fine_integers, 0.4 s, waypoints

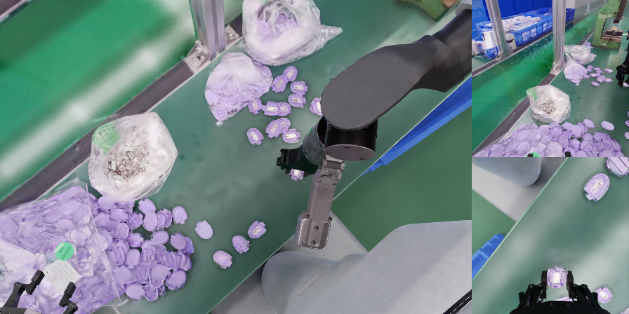R 210 -123 37, 1 12 -99, 77 63 9, 25. L 314 287 139, 45 -79 -42, -87 -50 0, 44. Camera 200 41 760, 14 -13 -98, -66 -75 1
21040,-12281,3701,-13137,-28033,-1787,2496,31417,28725,13876,19682,-11439,12518,4360

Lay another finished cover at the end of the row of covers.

18482,-6080,3701,-19603,-23861,-893,1442,31364,28789,13895,19677,-11465,12517,4368
